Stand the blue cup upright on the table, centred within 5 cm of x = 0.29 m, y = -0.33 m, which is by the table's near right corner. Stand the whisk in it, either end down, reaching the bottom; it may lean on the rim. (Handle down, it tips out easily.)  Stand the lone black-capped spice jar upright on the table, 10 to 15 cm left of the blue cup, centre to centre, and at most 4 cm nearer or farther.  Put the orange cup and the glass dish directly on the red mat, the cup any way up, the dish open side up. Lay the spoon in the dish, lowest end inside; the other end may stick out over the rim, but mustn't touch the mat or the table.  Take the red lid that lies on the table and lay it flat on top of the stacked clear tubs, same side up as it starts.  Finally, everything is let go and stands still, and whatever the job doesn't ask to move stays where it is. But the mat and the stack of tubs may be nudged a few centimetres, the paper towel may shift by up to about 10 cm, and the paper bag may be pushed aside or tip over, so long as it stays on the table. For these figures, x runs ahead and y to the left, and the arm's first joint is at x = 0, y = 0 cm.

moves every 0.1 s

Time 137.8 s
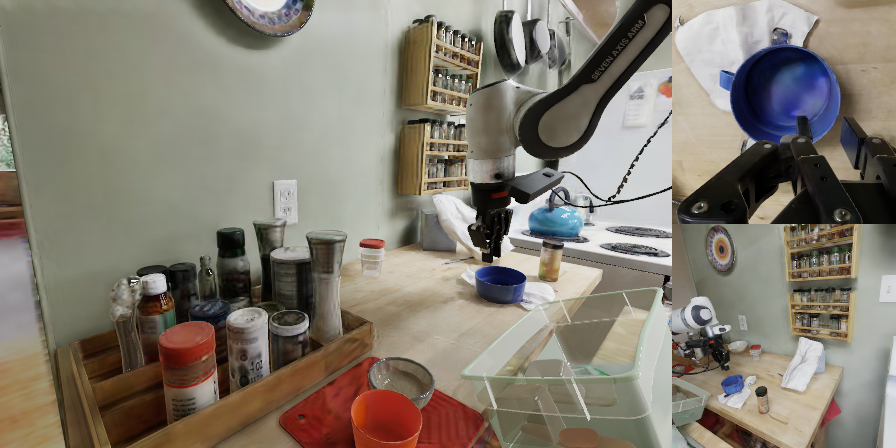C511 R585554422517598514420522444030e651417361

R488502488
R489502490
R491501492
R493501494
R493501495
R493501495
R493501495
R493501495
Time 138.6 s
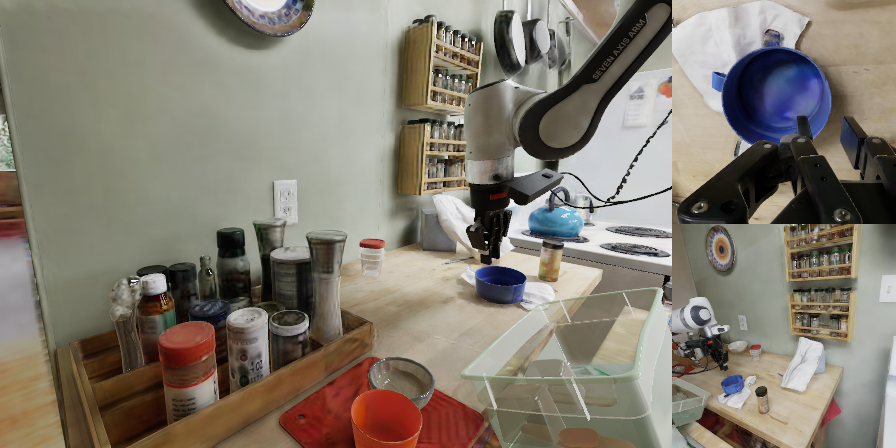C511 R583554420517598514420522444030e650417361

R493501495
R494500495
R496500497
R498500498
hold
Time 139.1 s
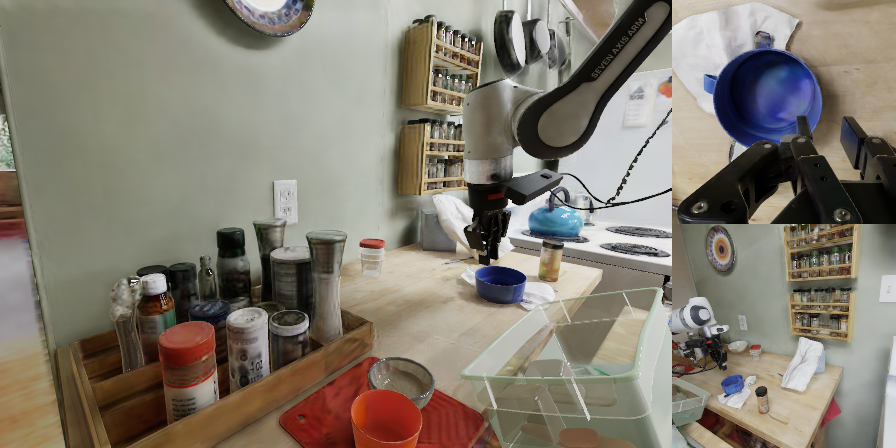C511 R582554419517598513419521445030e650417362

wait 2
R500507500
R501513501
R502524501501500499500
R504532502
R506536504
R508535506
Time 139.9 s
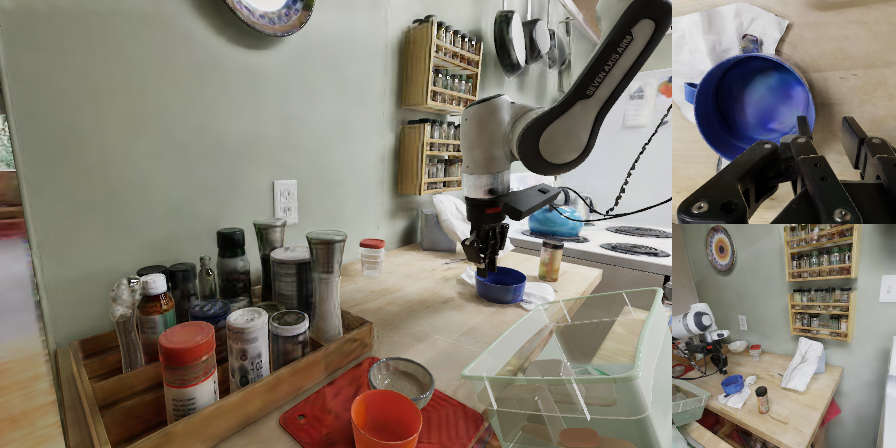C511 R581562418517598512419521446030e644417367

R508527507
R508522507
R507517506
R506514506
R506513506
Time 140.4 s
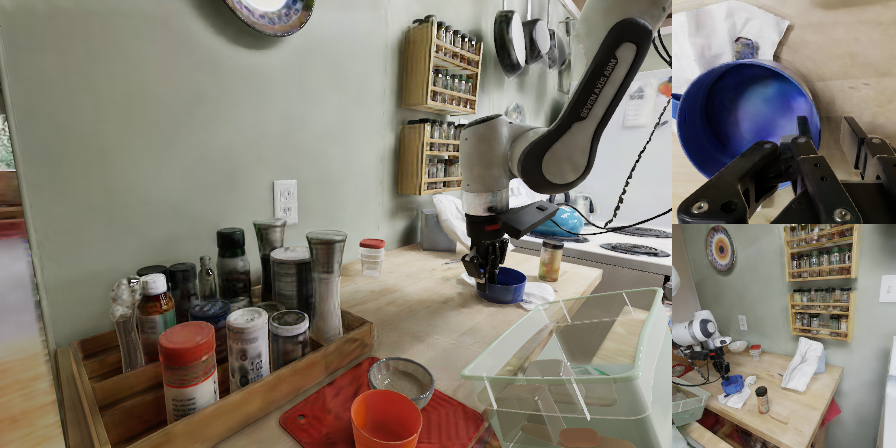C511 R583570419518598512418521446030e638418373

R505510505
R505510505
R505509505
R505510506
R505508505
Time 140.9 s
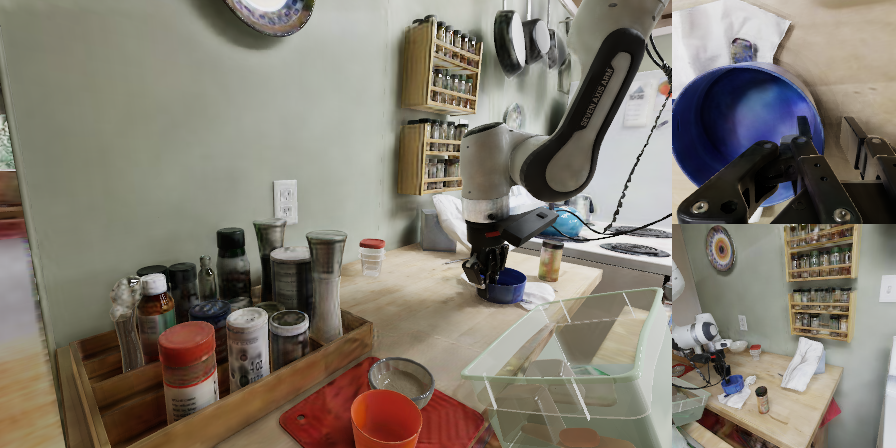C511 R583573420518598512419522446030e636419376

R504506505
R503503505
R503501505
R503500505
R503500505
R503500505
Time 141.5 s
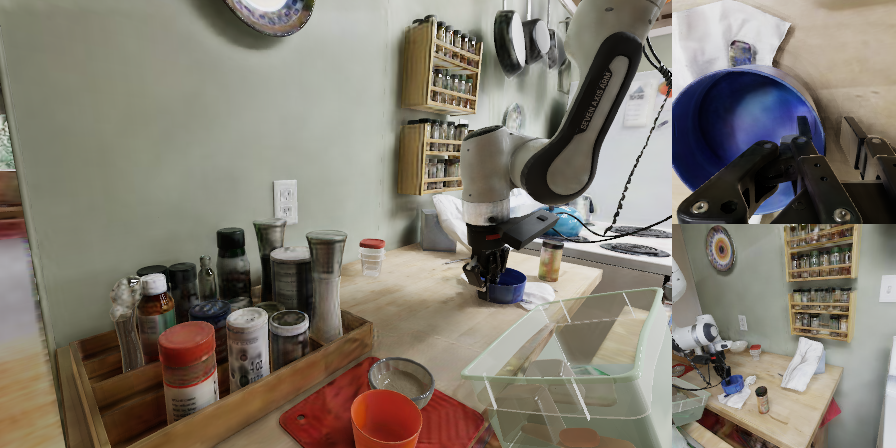C511 R584574420518598512419522446030e635419377

R503500505
R503500504
R502500502
hold
R501501498500499500470
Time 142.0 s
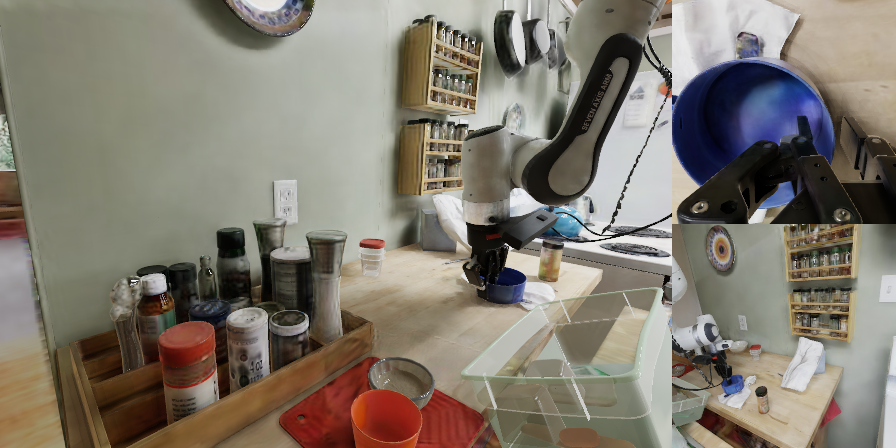C511 R584574421518598514419522446028e635419377

R501501498500500500470
R502501498500500500473
R502500499500500500483
R502500499500500500494
R502500499500500500495
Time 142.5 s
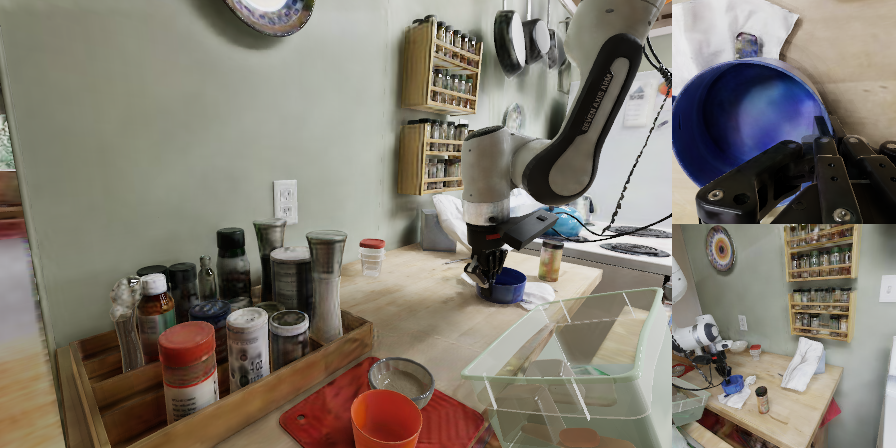C511 R584574421517598514419522446005e635419377

R502500499500500500495
R502500499500500500495
R502500499
R502500499
R502500499
R502500499
R502500499
R502500499
R502500499
R502500499
R502500499
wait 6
R500493500
R500486500
R500473500
R498460501
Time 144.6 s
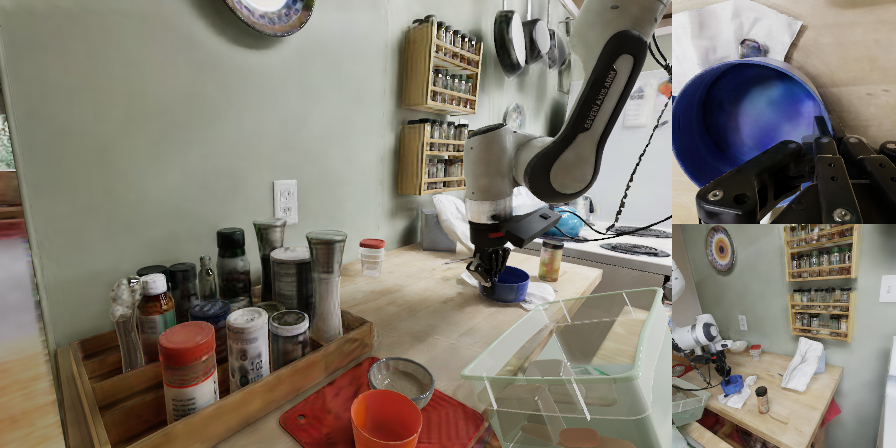C511 R585572421518598513418522447004e638419375

R500449509500501500495
R503443516500503501495
R507448526500504502495
R508455533499504503495
R507466531498503502495
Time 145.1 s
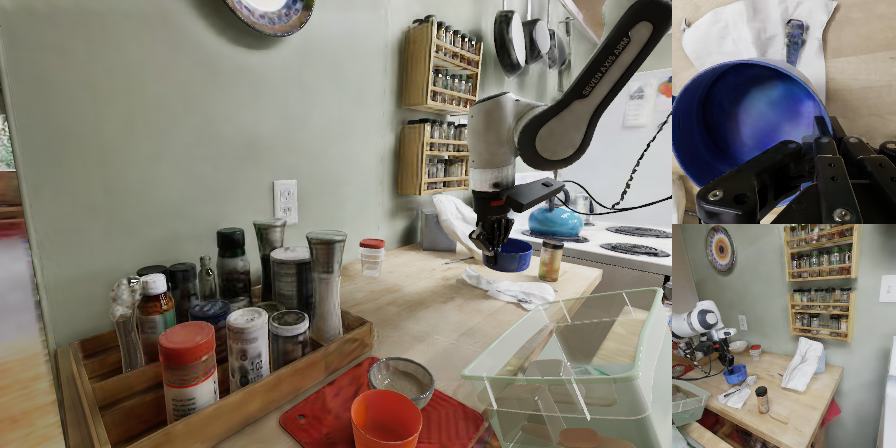C511 R589557429518597514415522452004e648417364

R507473534497503502495
R508477538497503502495
R505482533497502501495
R506483537497502501495
R507484540497502501495
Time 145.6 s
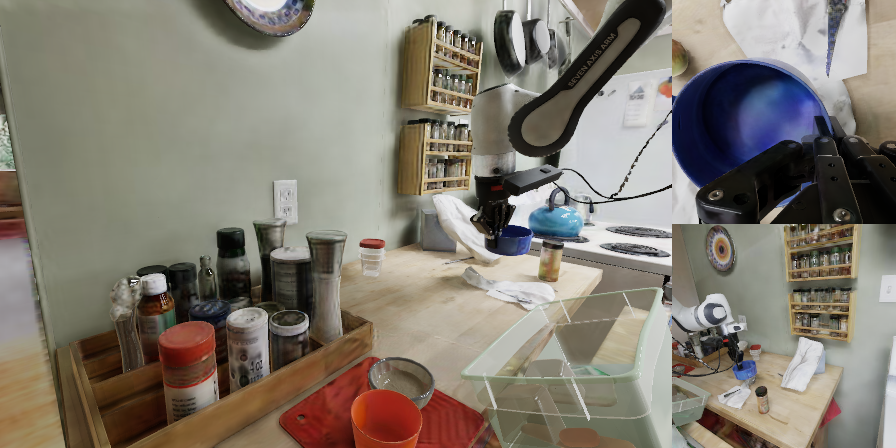C511 R595551441517598513412521456004e650417364

R505486535497502501495
R508487538497503501495
R510488540497503501495
R507490533497502500495
R512489535497503500495
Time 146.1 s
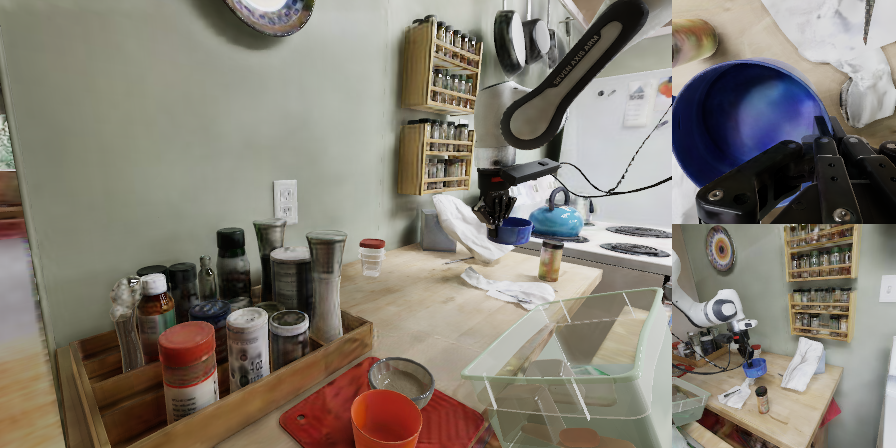C511 R601548452516598512410519462004e650417366

R515488537497503501495
R511489531497502501495
R516488532497503501495
R520488532497504501495
R514489525497502501495
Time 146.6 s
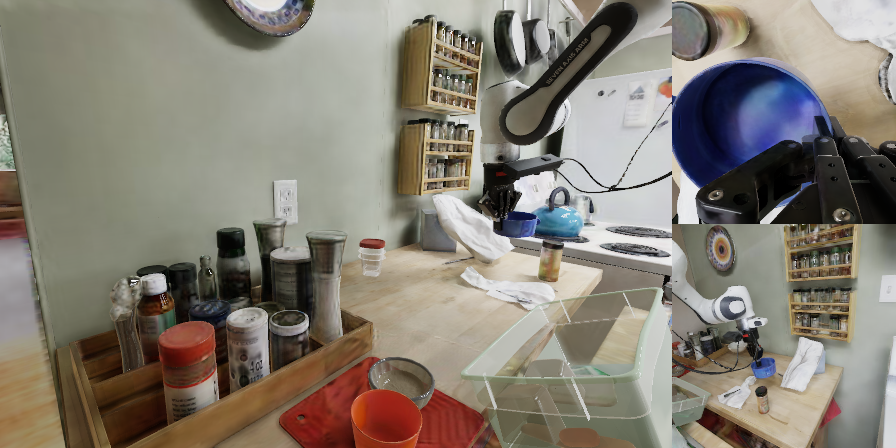C511 R609545461515598510407518468004e651417369

R519488526497503501495
R524487526497504502495
R518489522497503501495
R523488521497503502495
R527487520497503502495
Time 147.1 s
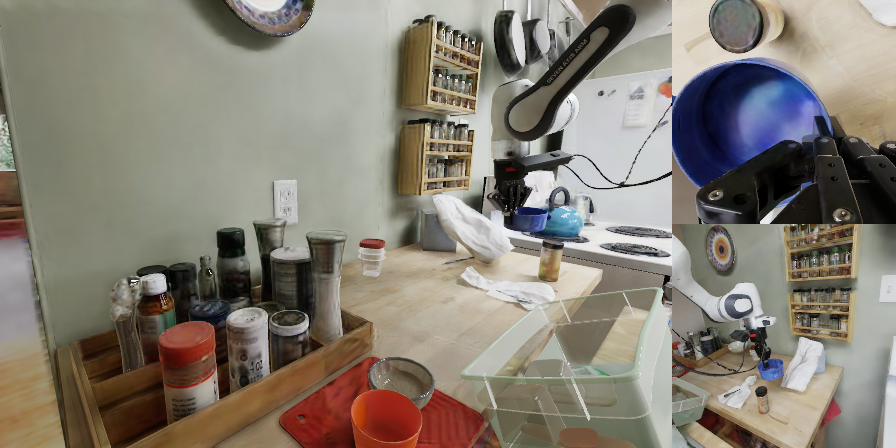C511 R619543468515598509405517473004e652417369

R522488517497502502495
R527486516497503503495
R531484515498504503495
R526485512498503503495
R530487512498504503495
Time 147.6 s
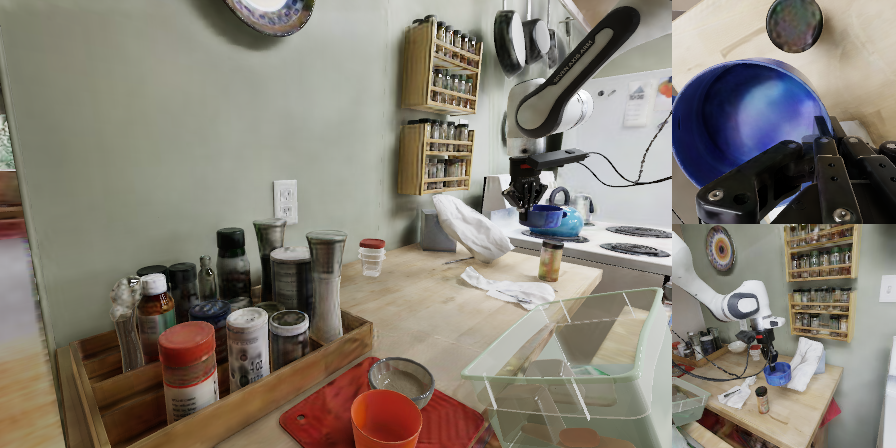C511 R632541472514599507403516480004e654417369

R533489511498505503495
R528491510498504503495
R530499510498505504495
R531506511498506504495
R528510511498505504495
